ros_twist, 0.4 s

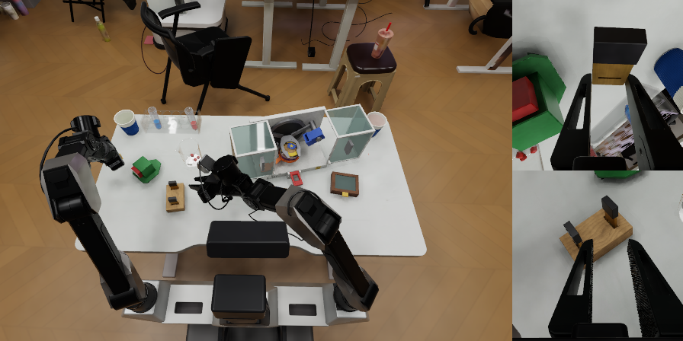R 313 164 130, 31 85 -43, 89 -42 -20, 26. L 444 463 83, 40 10 -91, 73 56 39, 26. Camera -93 -26 896, 51 -1 -86, 0 -100 1

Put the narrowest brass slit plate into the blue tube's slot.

right_twist: {linear: {x: -0.013, y: 0.004, z: 0.110}, angular: {x: 0.71, y: -0.55, z: 0.35}}
right_gripper: {position: 0.026}
left_twist: {linear: {x: -0.065, y: -0.111, z: 0.106}, angular: {x: 0.98, y: -0.14, z: -1.11}}
left_gripper: {position: 0.014}
